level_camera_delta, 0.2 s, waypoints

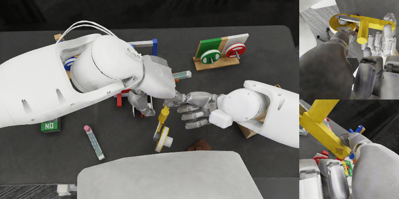R 47 659 252, -99 -11 -5, 11 -99 3, 18, tips -37 -80 197, -35 -105 194, -16 -72 106, 1 -77 95, 21 -84 84. L 26 573 207, 2 100 -8, 89 2 46, 32, tips -45 74 198, -44 116 198, -17 71 106, 1 78 96, 18 81 87. Camera 840, 0 93 37, 100 0 0

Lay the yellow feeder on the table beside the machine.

R506506505510488495483t500500500 L466495504503485492502t500501500i500499500
